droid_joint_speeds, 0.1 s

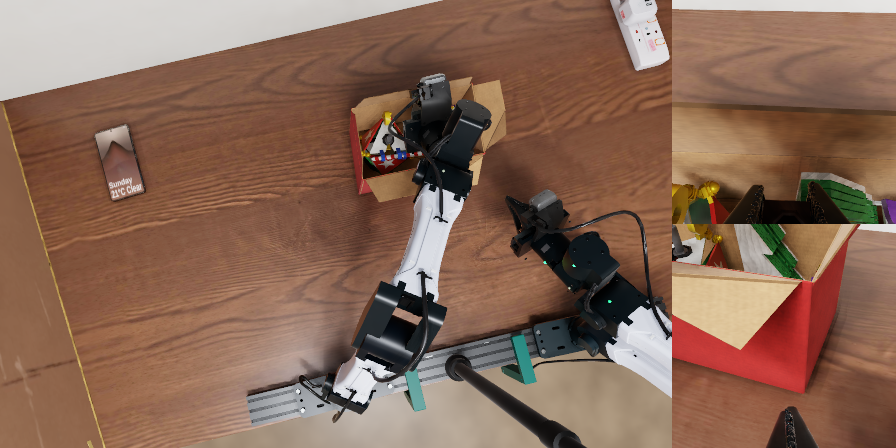R joints 26 49 13 15 5 4, 284 -134 160, 87 31 -38, 33 -94 0, 0. L joints -37 120 94 -18 -26 -24, 501 -14 163, 79 -3 -61, -1 -100 3, 18. Camera 209 220 1043, 12 -3 -99, -23 -97 0

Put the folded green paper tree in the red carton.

[0.00, 0.00, 0.00, 0.00, 0.00, 0.00, 1.00, 0.00, 0.01, -0.10, 0.19, -0.01, 0.01, 1.00]
